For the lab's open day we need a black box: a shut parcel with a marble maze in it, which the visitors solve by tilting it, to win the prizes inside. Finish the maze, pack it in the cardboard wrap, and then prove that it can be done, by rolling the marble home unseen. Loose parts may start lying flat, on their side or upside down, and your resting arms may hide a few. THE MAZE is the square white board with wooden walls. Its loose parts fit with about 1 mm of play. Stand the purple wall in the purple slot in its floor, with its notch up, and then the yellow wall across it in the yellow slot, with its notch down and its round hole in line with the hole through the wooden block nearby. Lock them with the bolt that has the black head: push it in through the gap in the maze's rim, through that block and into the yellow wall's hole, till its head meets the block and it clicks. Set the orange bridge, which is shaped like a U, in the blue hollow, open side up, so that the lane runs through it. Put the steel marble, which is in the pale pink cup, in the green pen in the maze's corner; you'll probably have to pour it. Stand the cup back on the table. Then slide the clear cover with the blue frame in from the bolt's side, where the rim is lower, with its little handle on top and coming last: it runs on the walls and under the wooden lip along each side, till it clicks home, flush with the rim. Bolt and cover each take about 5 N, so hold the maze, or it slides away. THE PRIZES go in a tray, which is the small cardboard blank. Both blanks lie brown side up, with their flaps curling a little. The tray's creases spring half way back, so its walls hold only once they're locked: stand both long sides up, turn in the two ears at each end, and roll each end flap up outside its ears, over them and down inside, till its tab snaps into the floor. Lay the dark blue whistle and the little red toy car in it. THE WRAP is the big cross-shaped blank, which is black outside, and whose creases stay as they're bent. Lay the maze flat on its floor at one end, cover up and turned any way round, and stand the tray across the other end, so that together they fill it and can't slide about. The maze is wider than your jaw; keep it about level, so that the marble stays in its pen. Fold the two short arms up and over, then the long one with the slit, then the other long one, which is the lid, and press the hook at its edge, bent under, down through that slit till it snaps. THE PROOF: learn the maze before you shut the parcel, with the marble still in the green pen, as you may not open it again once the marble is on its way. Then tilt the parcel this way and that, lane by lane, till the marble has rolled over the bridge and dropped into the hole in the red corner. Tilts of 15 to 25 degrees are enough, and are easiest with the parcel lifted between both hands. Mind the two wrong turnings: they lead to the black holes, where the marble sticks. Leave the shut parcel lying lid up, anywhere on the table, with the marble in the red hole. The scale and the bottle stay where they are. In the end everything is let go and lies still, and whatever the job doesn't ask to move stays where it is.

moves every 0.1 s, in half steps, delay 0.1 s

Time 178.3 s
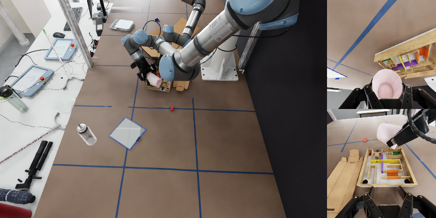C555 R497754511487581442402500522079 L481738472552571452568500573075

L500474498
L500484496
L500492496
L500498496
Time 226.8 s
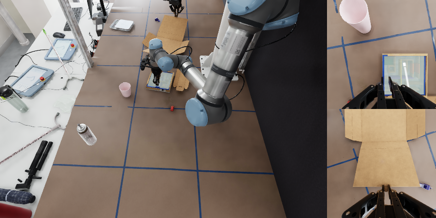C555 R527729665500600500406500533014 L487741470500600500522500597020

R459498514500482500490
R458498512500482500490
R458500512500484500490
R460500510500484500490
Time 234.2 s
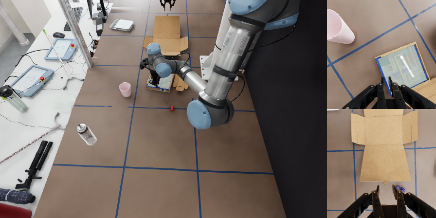C555 R507718670500600500400500505045 L486742469502599510559491580020

L491506482522596511500
L493506480525598513500
L495504476525598515500
L497502476525596517500
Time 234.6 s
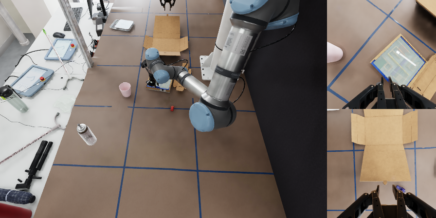C555 R507718670500600500400500505045 L485743468504598519586487550020

L497500474523592519500
L499500474521586519500
L499498474521578519500
L501498476519570517500
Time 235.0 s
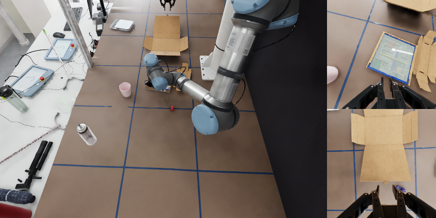C555 R507718670500600500400500505045 L485743465505596527599491512020

L501498478517560515500
L501498480513548514500
L501498484508536510500
L500500490506522508500
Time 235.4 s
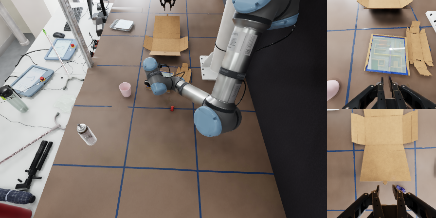C555 R507718670500600500400500505045 L485743463507594532599498486020

L500500492502514504500
L498500496502506502500
L498500496
hold
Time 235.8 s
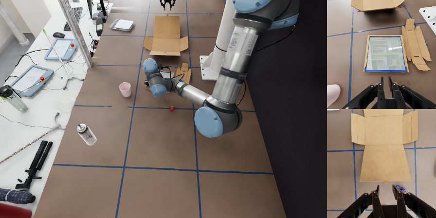C555 R507718670500600500400500505045 L485743462507594533598500478020

hold
hold
R494504490
R472516459498500502500
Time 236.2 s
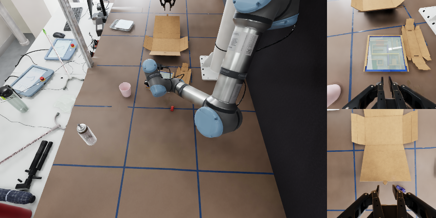C555 R507718670500600500400500505045 L485743462507594534598500478020

R442532408496500504500
R412554343494502506500
R386572268490504508500
R406560300492504506500
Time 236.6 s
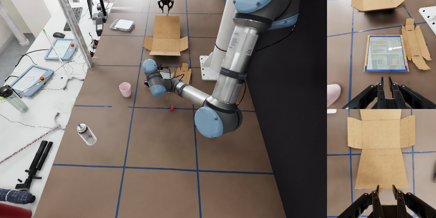C555 R501721661498600499400498505045 L485743461507594534598500478020

R403566238488506508500
R434548299490504506500
R435554228484506507500
R455540286488504504500
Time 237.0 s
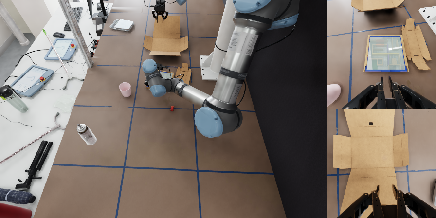C555 R489728633495600495400495507045 L485743461507594533598500478020

R460542205482508505500
R474532267486506505500
R487528188480510503500
R496520256484508503500
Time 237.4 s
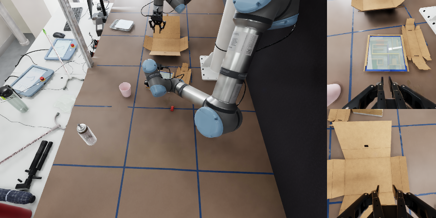C555 R484733603493599489401494510045 L485743461507594533598500478020

R513512187478510501500
R516506257482508501500
R538494200478510499500
R535494270482508499500
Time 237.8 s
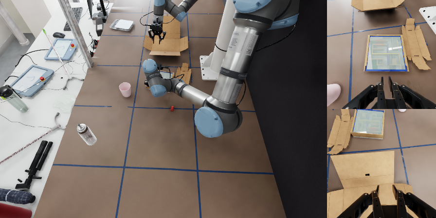C555 R484735570491598482401494514045 L485743461507594533598500478020

R553482228478510497500
R544484294484508497500
R559474271480508495500
R563468279482508495500
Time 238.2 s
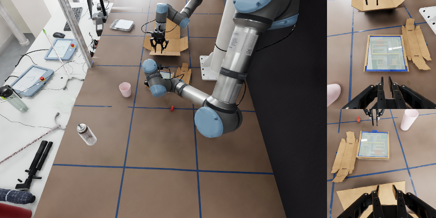C555 R489733541491596474402496518045 L485743461507594533598500478020

R558470311484508495500
R544478362488506496500
R531486415492504498500
R518494453
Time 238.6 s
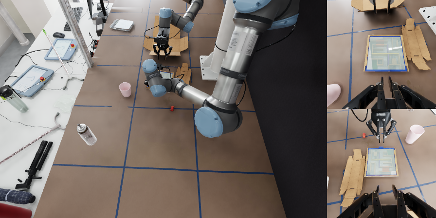C555 R495730518492594468402499521045 L485743461507594533598500478020

R511498476
R506500488
R504502492
R502502496
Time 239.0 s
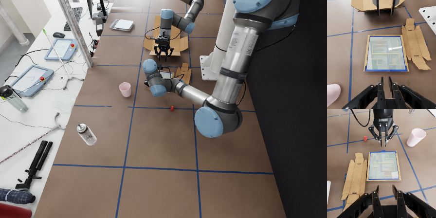C555 R497729514492594467402499522045 L485743461507594533598500478020

hold
hold
hold
hold
R500512500500500500540 L500504500500500500482
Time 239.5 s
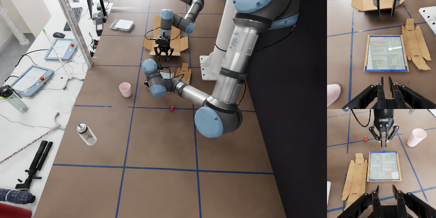C555 R497729514492594466402499522045 L485743461507594533598500478020

R500524500500500500540 L502508502500500500482
R502534498500500500540 L502512502500500500482
R502542498502500498540 L502514502
R502546498502500498534 L502516502500500500492
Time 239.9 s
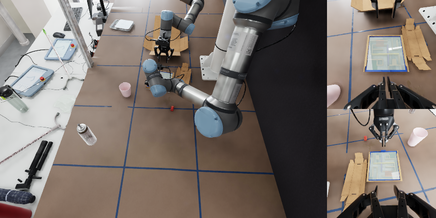C555 R497731513492594466402499522060 L485743462507594534598501478006

R502548496502500498519 L502516502
R502548494 L500516502
R502550494 L500518502
R502538496 L500514502
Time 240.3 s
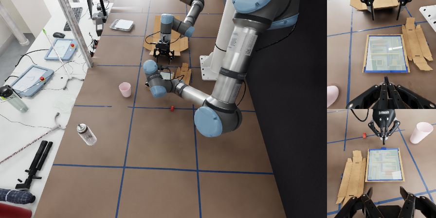C555 R497737513493594467402500522086 L485745462507594534598501478002

R500538496 L500514502
R500536496 L502512504
R500538496 L502512504
R500538496 L502512504
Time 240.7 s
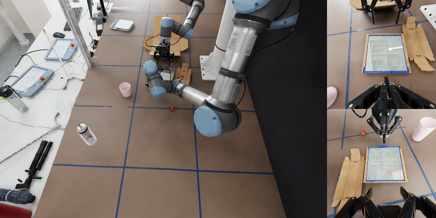C555 R497742513493594467402500522087 L485747463507594534597501478002

R498536496 L500512504
R498534496 L500512504
R498530496 L500512502
R500528496 L500510502
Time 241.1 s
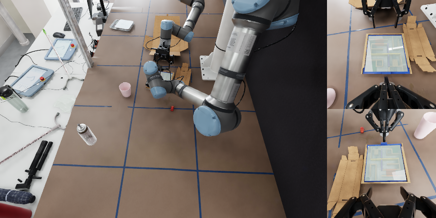C555 R497746512493594467402500522087 L486748463507594534597501478002

R500524498 L500510502
R500522498 L500508502
R500520498 L500508502
R500518498 L500508502
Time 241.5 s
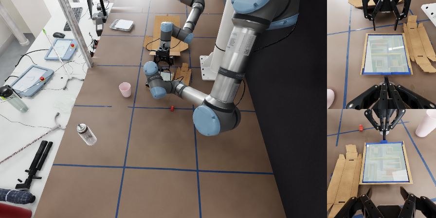C555 R497750512493594467402500522087 L486749464507594534597501478002

R500516498 L502506502
R500514498 L502506500
R500512498 L500506500
R500512498 L500506500
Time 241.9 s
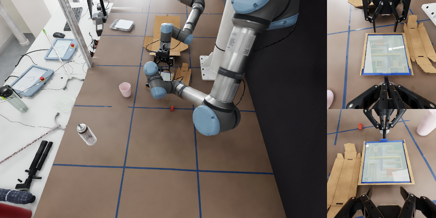C555 R497752512493594467402500522087 L486749464507594534597501478002

R498510498 L500506500
R498510498 L500504500
R498508496 L500504502
R498506496 L500502504
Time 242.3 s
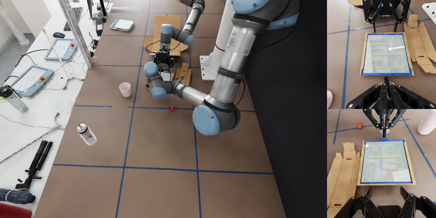C555 R497753511493594467402500522087 L486750464507594534598501478002

R500504494 L502502504
R500502494 L502502506
R500502494 L502502506
R498502494 L502500506
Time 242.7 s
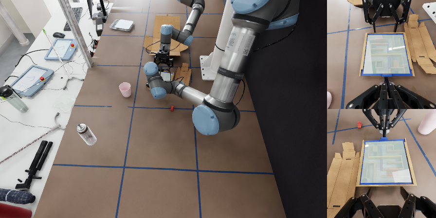C555 R497754511493594467402500522087 L486750465507594534598500478002

R498502494 L500500504
R498500496
R500500496 L500498504
R500498496 L502498504
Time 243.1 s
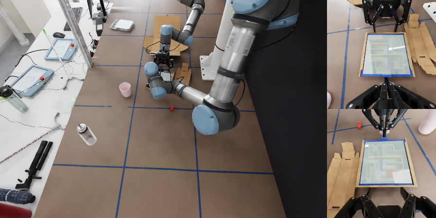C555 R497754511493594467402500522087 L486751465507594533598501478002

R500498494 L502498504
R500498494 L502498506
R500498494 L502498506
R500496494 L502496506
R500496492 L502496506
R500496492 L502496508
R500496492 L502496508
R500496492 L502496508
R500494492 L502496508
R500494492 L502496508
R500494492 L502496508
R500494492 L502496508
R500494492 L502496508
R500494492 L504496508
R500494492 L504496508
R500494492 L504496508
R500494492 L504496508
R500494492 L504496508
R500492492 L504496508
R500492492 L504496508
R500492492 L504496508
R500486492 L504488508
R500478492 L504480508
R500470492 L504472510
R500462492 L502464510
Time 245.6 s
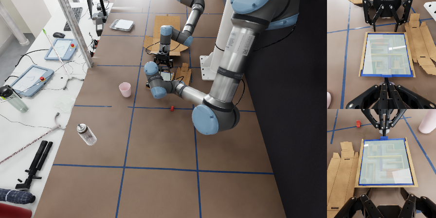C555 R497755511493595468403500522087 L486751465507594533598500479002

R498456496 L503456514
R498450500 L503450518502502498498
R498456502 L503456518
R498456506496498500500 L503456522
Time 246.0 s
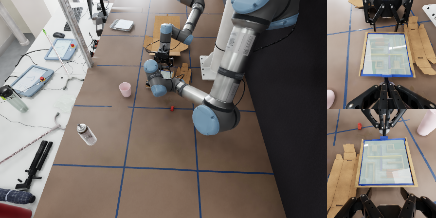C555 R497751511493595468403500522087 L486747465507594532598500479002

R498456510 L503454526500502498498
R497454514494498498500 L503452532
R499458514 L503456530
R499456514 L503454532500500498498
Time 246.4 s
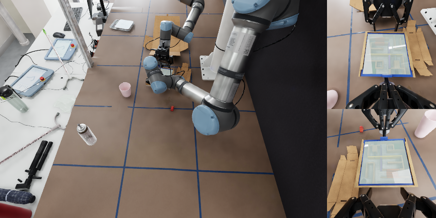C555 R497747512493594467402501522087 L486743467508594532598499479002

R499456516 L503452532
R497454516496498498500 L503450534
R497458514 L503454532
R497458516 L503454532502502498498
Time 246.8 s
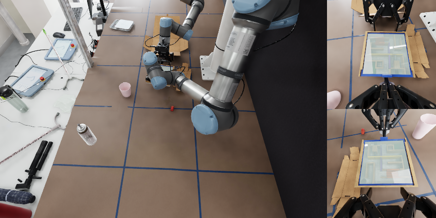C555 R497743515494594466402502522087 L486739469509595531598498480002

R499456516 L503452534
R499454518496498498500 L503450536500502498498
R499460516 L503456534
R499462520 L504458538
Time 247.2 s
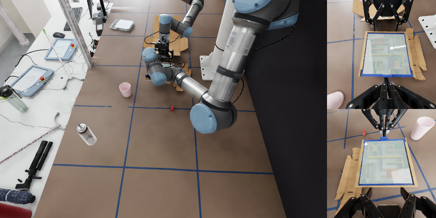C555 R497739517495594466402503521087 L486735472509595530598497480002

R499464524 L504460542502500498498
R499464528496498500500 L504460546
R497464528 L504462546
R497470532 L504468550
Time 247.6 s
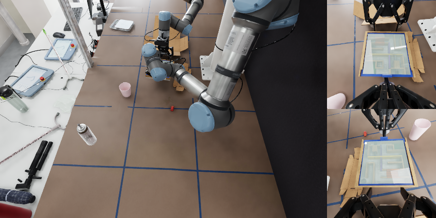C555 R497735521496594465402504521087 L486731475510595530598496480002

R497474536496496500500 L506472552502500500498
R500478538 L506478556
R500482542 L508482558
R500484540 L506482558502500500498
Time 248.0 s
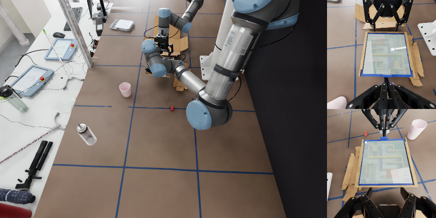C555 R496733526497594465402504520087 L486729480510595530598496481002

R500486542 L506486558
R500486542 L506488558
R500486542496496500500 L506490558502498500498
R500488542 L506492560
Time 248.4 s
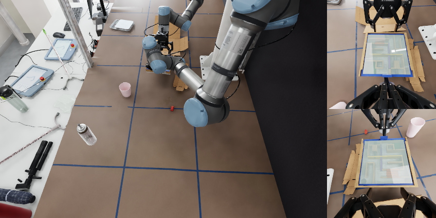C555 R497733531497594465402504520087 L487728486510595530598496481002

R500488540 L506492558
R500488540 L506494558
R500488540 L508494558
R500488542498496502500 L508494558502500500498
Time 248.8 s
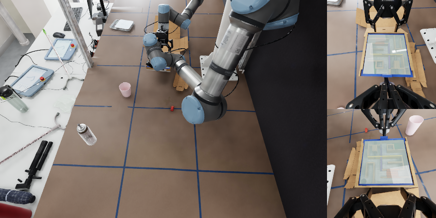C555 R497733537498593464402505519087 L487728491509595530598496483002

R500488542 L508492560
R498488542 L508492558
R498488542 L506492558502498500498
R498488542496496500500 L506492558
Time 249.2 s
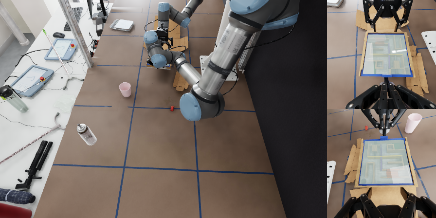C555 R497733543498594465402505518087 L488728497509595530598496483002

R498488542 L506494560
R500488542 L508494560
R500490540 L508494558
R500490540498496502500 L508492558502500500498
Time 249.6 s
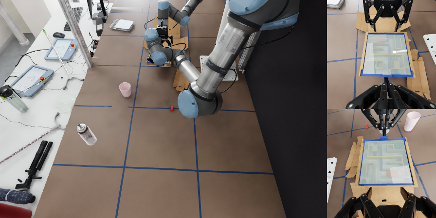C555 R497733549499593464402505517087 L488728503509595530599496484002

R500490540 L508492558
R498488542 L508492560
R498488542 L508492560502498500498
R500488540496496500500 L506492558
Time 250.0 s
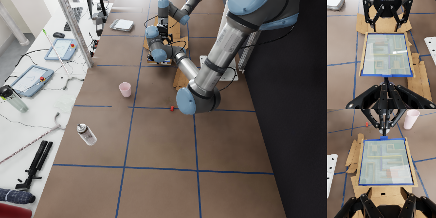C555 R497733555499594465401505516087 L488728509509595530599496485002

R500488540 L508492558
R500488542 L508492560
R500488542 L508492560
R500488542498496502500 L508492560502500500498
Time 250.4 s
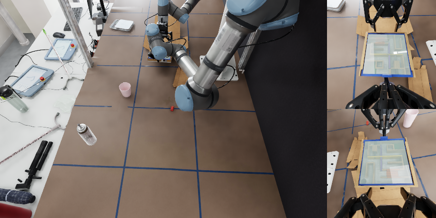C555 R497733561499593464401505516087 L489728514508595530599496486002

R498490540 L508492558
R498490540 L508492558
R498490540 L508492558502498500498
R500490542496496502500 L508492560
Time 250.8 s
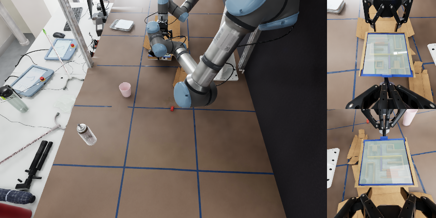C555 R497733566499593464401505515087 L489728520508595530599496487002

R500488542 L508492560
R500488542 L508492560
R500488542 L508492560
R500488540498496500500 L506492558502500500498
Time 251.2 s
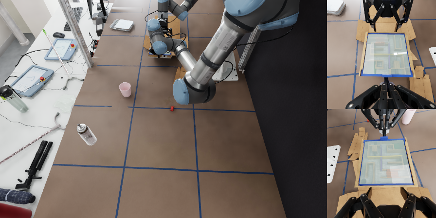C555 R497733572500593464401505514087 L490728526508595530599496488002

R498490542 L506492560
R498490542 L508492560502498500498
R500490540 L508492558
R500490540498496502500 L508492558
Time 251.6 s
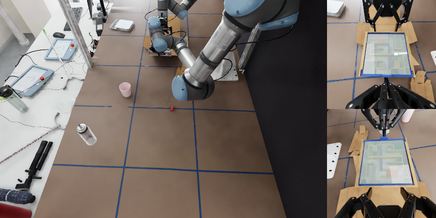C555 R496733578500593464401505513087 L490728532508595530599496488002

R500490540 L508492558
R500488542 L508492560
R500488542496496502500 L508492560502500498498
R500488540 L508492558
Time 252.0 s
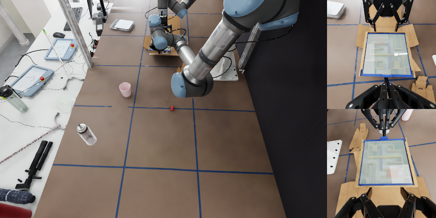C555 R497733584500593464401505512087 L490728538507595530599496489002

R500490540 L508492558502498500498
R500490540498496500500 L508492558
R500490542 L508492560
R498490542 L508490560
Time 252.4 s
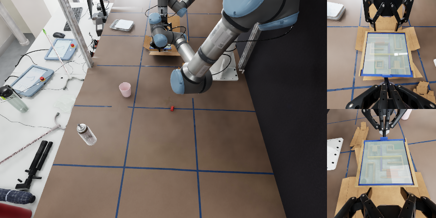C555 R497732590501593464401505511087 L491728543507595530599495490002

R498490540498496502500 L508490558
R498490540 L506490560504500500498
R500490542 L508490560
R500490542496496502500 L508490560
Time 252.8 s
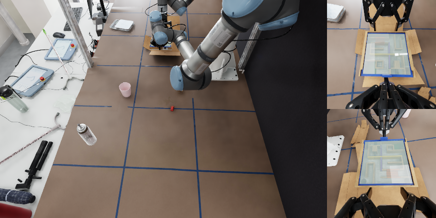C555 R496732596501593464401505511087 L491728549507595530600496491002

R500490542 L508490560502498500498
R500490540 L508490558
R500492540498496500500 L508490560
R500492542 L508490560
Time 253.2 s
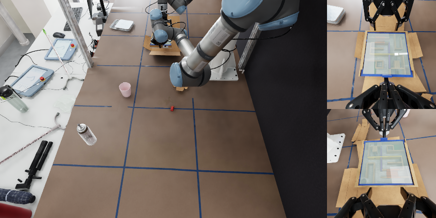C555 R496732601501593464401505510087 L491728555507595530600495492002

R500494542 L508490560
R500494544498496500500 L507488562504500500498
R500494542 L506488560
R500494542 L507488562
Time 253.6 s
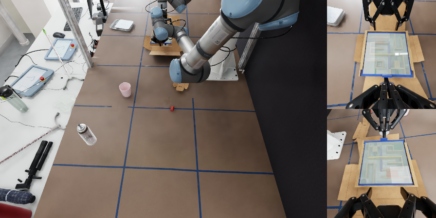C555 R497732607502593464401505509087 L492728561507595529600495493002

R500494542 L508490560504498500498
R500494540498496502500 L508490558
R499494536 L508490556
R499494534 L508490552
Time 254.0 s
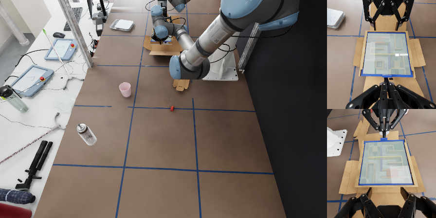C555 R496732613502593464400505508087 L492728566506595530600495494002

R499496530 L506490548
R499494522 L506490540
R499500516 L505496534
R500506510 L505500528
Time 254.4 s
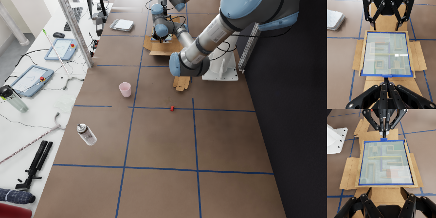C555 R496732617502593464400505507087 L492729571506595530600495494002

R500510506 L505504526
R500512504498496500500 L505506524
R500512504 L505506522
R500512502 L507504520
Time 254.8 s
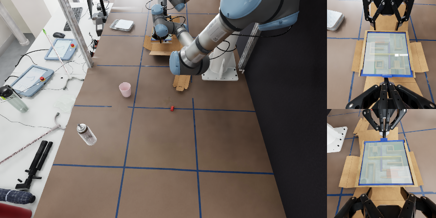C555 R496734619502593464400505507087 L492730572506595530600495495002

R500510500 L505504518
R500508498 L505502516
R500508496 L505502514
R500506494 L504502512
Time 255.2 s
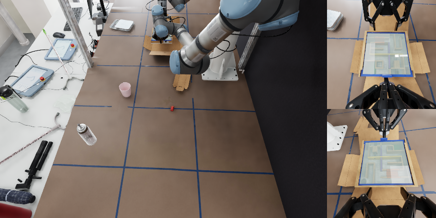C555 R496736620502593464400505506087 L493732573506595530600495494002

R500506492 L504502510
R500504492 L502500510
R500504492 L502500510
R500504492 L502500510
